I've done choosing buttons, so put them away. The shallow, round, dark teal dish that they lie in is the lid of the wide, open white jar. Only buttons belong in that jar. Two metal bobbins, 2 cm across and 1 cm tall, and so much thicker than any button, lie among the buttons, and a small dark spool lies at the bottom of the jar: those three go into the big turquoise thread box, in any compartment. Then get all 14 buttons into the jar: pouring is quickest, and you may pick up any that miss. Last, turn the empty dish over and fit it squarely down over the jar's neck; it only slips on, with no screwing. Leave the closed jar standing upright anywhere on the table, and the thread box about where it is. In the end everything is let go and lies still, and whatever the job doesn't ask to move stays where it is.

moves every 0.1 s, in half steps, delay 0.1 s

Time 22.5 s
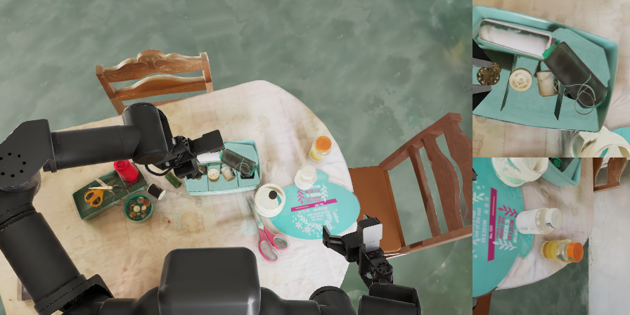C571 R575764301478559578596500527107e568731178 L476770336524597508530500405020e402674301

L500528502
L500528500
L500528500
L500530500
L500530498
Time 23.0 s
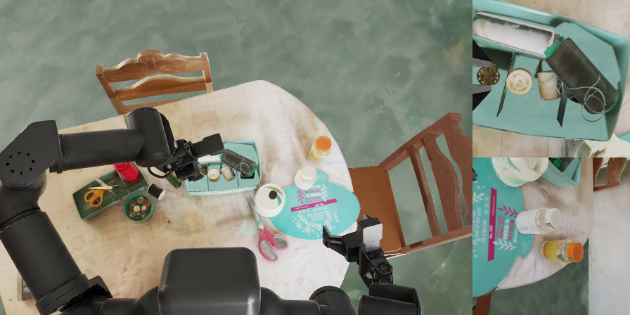C571 R575764301478559578596500527107e568731178 L476777336524597508530500405020e403678302

L500528498
L500528500
L500528500
L498530498
L498530498
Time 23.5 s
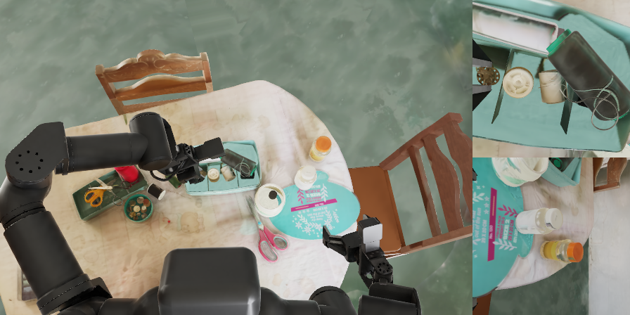C571 R575764301478559578596500527107e568731178 L476783336524597508530500405020e404682303

L500528498
L500528500
L500518500500500500514
L500508498500500500508
hold
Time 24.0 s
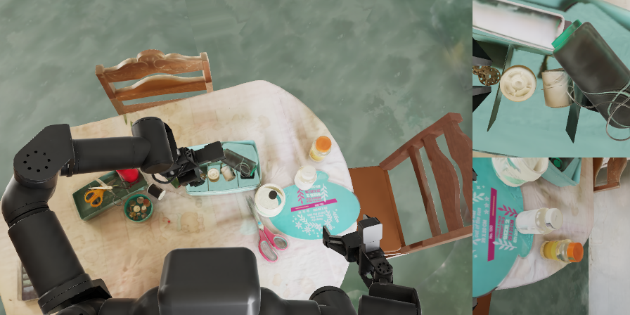C571 R575764301478559578596500527107e568731178 L476789336524597508530500405028e404685304

hold
hold
hold
L500490500
L500478500
L500470500
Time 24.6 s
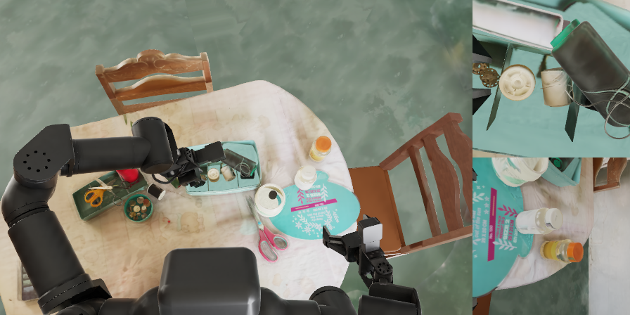C571 R575764301478559578596500527107e568731178 L476788336524597508530500404028e404685304

L500466502
L500468502
L500468502
L500468500500500498505
L500468500500500498505
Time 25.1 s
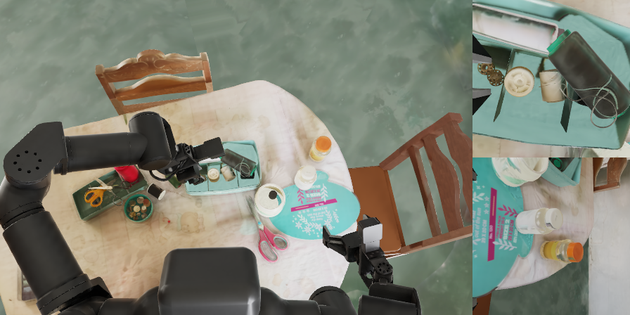C571 R575764301478559578596500527107e568731178 L476780336524597508530500404029e403680303

L500468500500500500525
L502468502500500500522
L502468502500500500535
L500470500500500500525
L500468500500500500536
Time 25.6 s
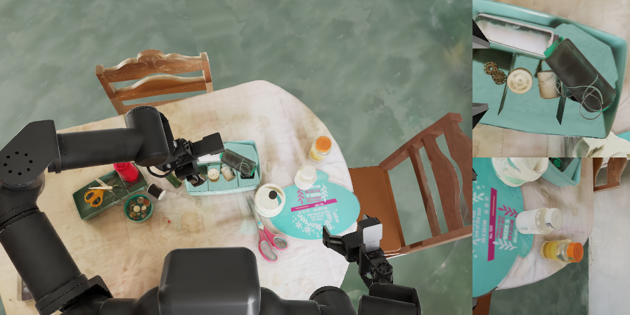C571 R575764301478559578596500527107e568731178 L476772336524597507529500404070e402676302

L500468502500498500525
L500480502500500500515
L500492502
hold
hold
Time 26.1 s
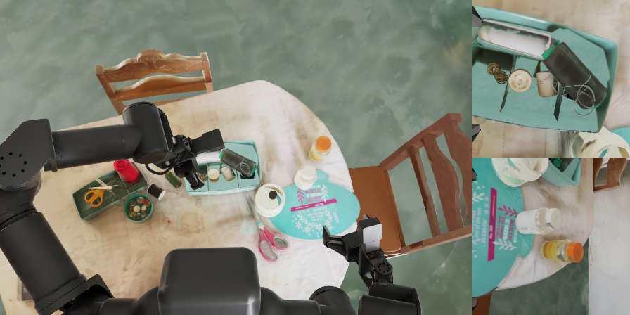C571 R575764301478559578596500527107e568731178 L476769336524597507530500404095e401674301

L492500500502496498500e488500493
L476508497504490494500e467502482
L459520488507480488500e442506465
L443526477509468482500e423508448
L436526465507456478500e410514429
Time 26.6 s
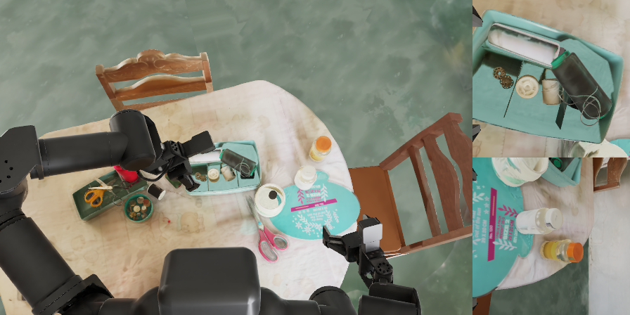C571 R575764301478559578596500527107e568731178 L469771335531593518543503410095e391675293

L434522452505448476500e408522415
L441514445501440476500e413528405
L449508437497436476500e423534402
L459502438495436476500e437536402
L469498440493442480500e453534411
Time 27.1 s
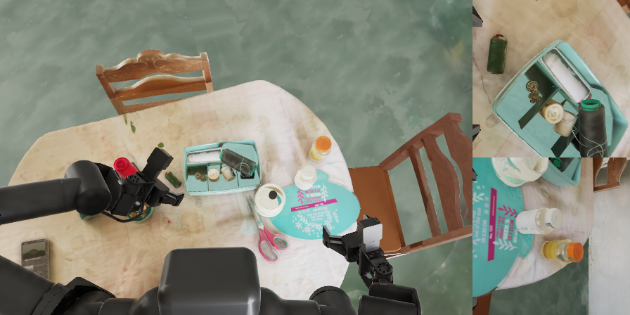C571 R575764301478559578596500527107e568731178 L456774324535586537581493441095e373681274

L478496453493456484500e468528432
L490498469495474490500e482518457
L497500488496490496500e493508484
hold
hold
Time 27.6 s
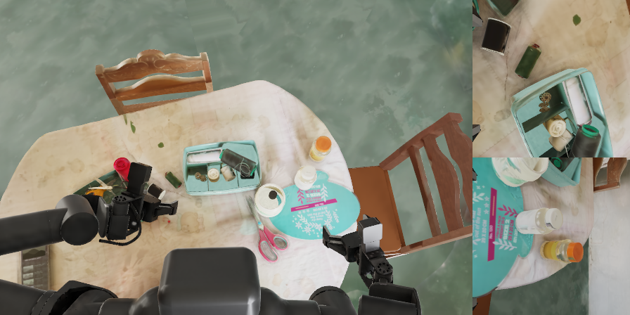C571 R575764301478559578596500527107e568731178 L452774316532584543592483466095e366686260

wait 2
L490502501502496502500e496504492
L466506508506490506500e491510474
L435514511511482511500e485522449
L411520511515474515500e482534425
L404524503517468515500e485550407
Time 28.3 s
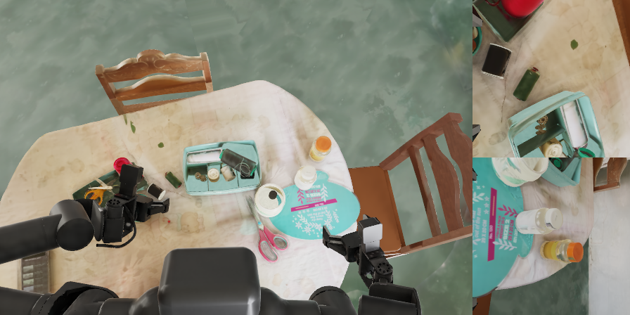C571 R575764301478559578596500527107e568731178 L439776319519583553597493477095e364692250

L408526493519464515500e493566398
L419530480517462513500e506578392
L445526477522460509500e522600391
L478524471518462503500e537606404
L505516476518468499500e550604421
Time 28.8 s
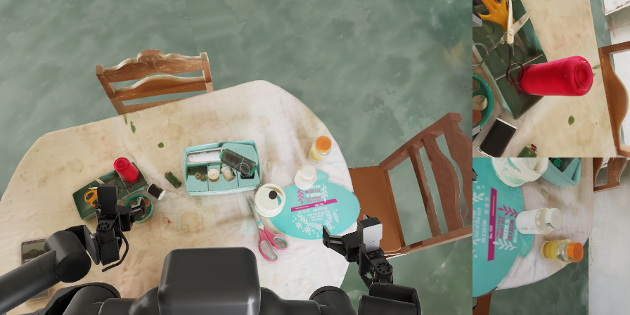C571 R575764301478559578596500527107e568731178 L421782316491573568600506507095e366709228

L529508482518472497500e559600437
L543502484514474495500e562590455
L549494491512480493500e560576469
L542490496510486495500e547556480
L528492498506492496500e528532492
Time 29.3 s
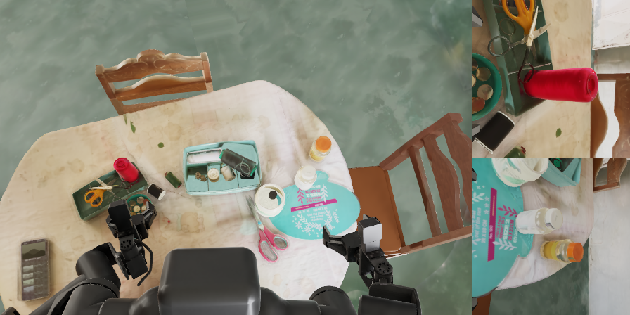C571 R575764301478559578596500527107e568731178 L428782312474562574595502532095e379731214

L514496501e512512499
L504498502
hold
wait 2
R492504508502496500500e504502504
R471512524508488504500e515508513
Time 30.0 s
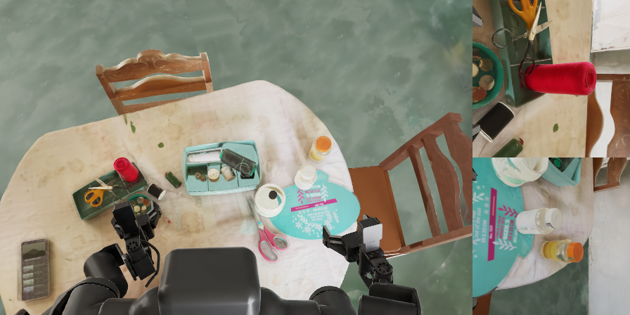C571 R575764302478559578596500528107e570731179 L430782312474562574595500532095e382734213

R440526543514478509500e529516524
R409540549516468509500e538520534
R384550542515462511500e544522540
R373556523513458511500e544518540
R378558503512460507500e540514538
